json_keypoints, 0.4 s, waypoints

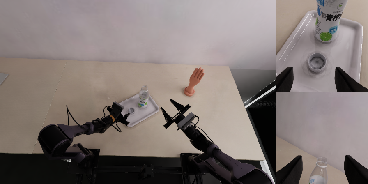R 227 -118 294, 70 68 19, 66 -73 19, 59. L 269 111 93, 66 -48 -58, -59 -81 0, 59. Camera -113 28 951, 53 1 -85, 6 -100 3
{"right": {"points": [142.5, -199.9, 270.8, 201.2, -89.1, 286.4, 253.0, -146.7, 301.3]}, "left": {"points": [189.9, 168.3, 162.7, 245.8, 78.8, 93.2, 292.2, 142.7, 93.1]}}

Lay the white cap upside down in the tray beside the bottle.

{"right": {"points": [142.5, -199.8, 270.8, 200.9, -88.7, 286.3, 253.3, -147.1, 301.3]}, "left": {"points": [164.4, 185.7, 180.6, 225.1, 92.0, 121.1, 272.4, 156.9, 121.3]}}
